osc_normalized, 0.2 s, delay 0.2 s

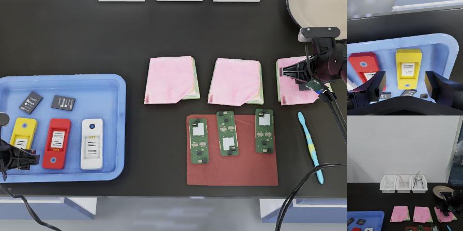R 436 -313 52, 37 3 -93, -4 100 2, 33. L 241 360 59, 38 0 -93, 9 100 3, 65. Camera 5 -2 854, 38 1 -93, 0 -100 -1

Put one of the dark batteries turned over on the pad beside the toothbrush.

[0.000, 0.003, -0.004, 0.003, 0.005, -0.002, 1.00, -0.001, -0.003, 0.001, 0.002, 0.007, -0.004, -0.57]
